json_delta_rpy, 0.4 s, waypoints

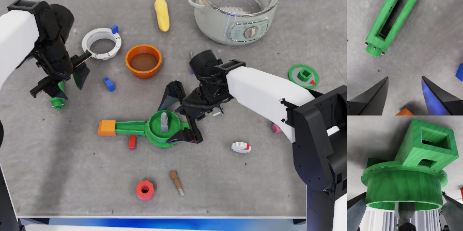R 321 20 46, -22 68 -70, -95 -30 0, 84. L 394 262 72, -4 -1 -100, 75 -66 -3, 40. Camera 4 -1 706, 46 0 -89, 3 -100 2

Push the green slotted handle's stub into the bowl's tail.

{"right": {"position": {"x": -0.1, "y": -0.2, "z": 0.0}, "rotation": {"roll": 0.1, "pitch": 0.0, "yaw": 0.0}, "grip": 0.48}, "left": {"position": {"x": 50.6, "y": 64.5, "z": -1.0}, "rotation": {"roll": -2.5, "pitch": 0.0, "yaw": -30.9}}}
